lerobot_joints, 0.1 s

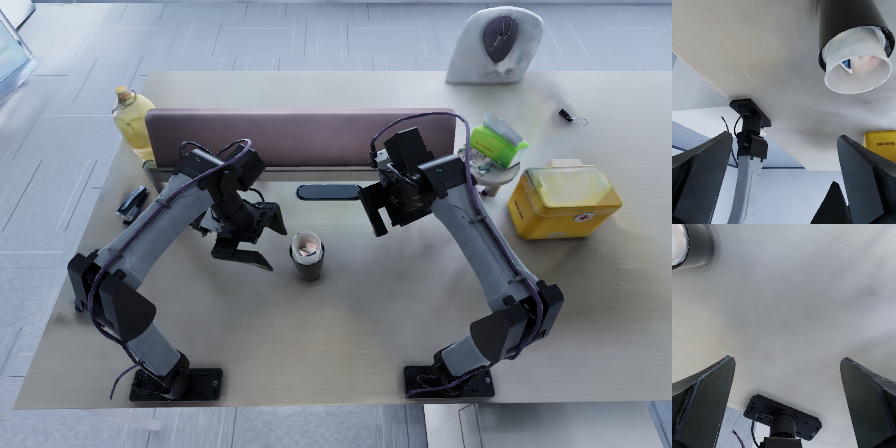R joints 24 86 96 -73 -1 -2, 283 -180 254, 40 20 -89, 45 -90 0, 86. L joints -31 96 100 -90 15 -106, 231 81 233, -8 -25 -97, 96 -27 -1, 86. Camera -177 -48 954, 55 -1 -84, -1 -100 0
{"right_j1.pos": 24.0, "right_j2.pos": 85.9, "right_j3.pos": 95.7, "right_j4.pos": -73.0, "right_j5.pos": -1.3, "right_j6.pos": -2.1, "right_grip.pos": 99, "left_j1.pos": -31.2, "left_j2.pos": 96.5, "left_j3.pos": 100.0, "left_j4.pos": -89.7, "left_j5.pos": 14.5, "left_j6.pos": -106.1, "left_grip.pos": 99}

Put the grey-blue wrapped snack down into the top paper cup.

{"done": true}
